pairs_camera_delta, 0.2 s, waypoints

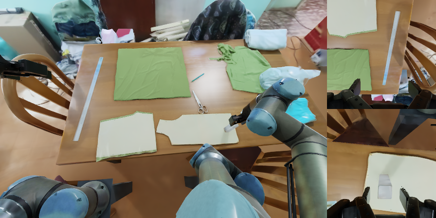R 374 72 690, -3 44 90, -98 14 -11, 57. L -391 -100 411, -5 -2 100, -100 5 -5, 88. Camera 757, 3 -44 -90

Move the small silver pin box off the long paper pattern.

R: position x=+0 y=+6 z=+13 rotation rx=-0.1 ry=+0.0 rz=+0.0 grip=+1
